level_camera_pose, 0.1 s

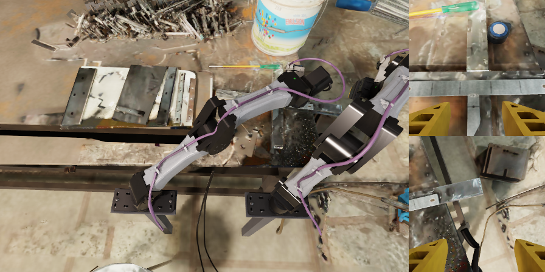R 517 623 479, 17 88 44, 93 0 -36, 56. L 294 698 557, 11 73 68, 99 -1 -16, 43. Camera 803, 1 88 48, 100 -1 0
R629656370517588544593500464056 L573674389511573568599499484043

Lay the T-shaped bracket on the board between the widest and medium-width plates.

L574675389512573568599499484042
